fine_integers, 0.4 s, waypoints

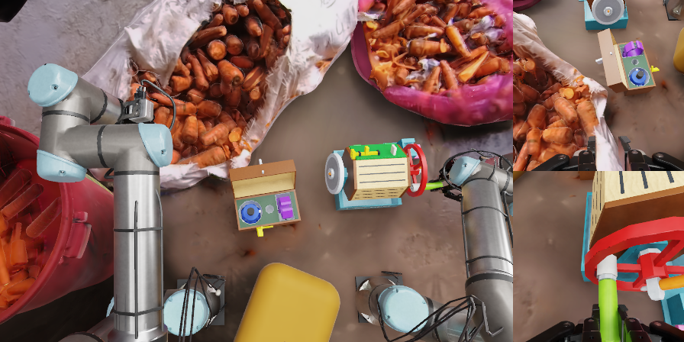R 355 -469 136, -4 48 -88, 100 6 -1, 21. L 431 344 408, 0 -35 -94, -100 0 0, 28. Camera 136 112 1256, 24 -1 -97, -2 -100 1
35489,-46899,13577,-18713,-19860,-4732,2069,43054,34376,40807,20301,-20269,3687,2819

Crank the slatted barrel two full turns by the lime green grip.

35813,-46999,13798,-18757,-19894,-4841,4007,43060,34372,40817,20302,-20272,3682,2803
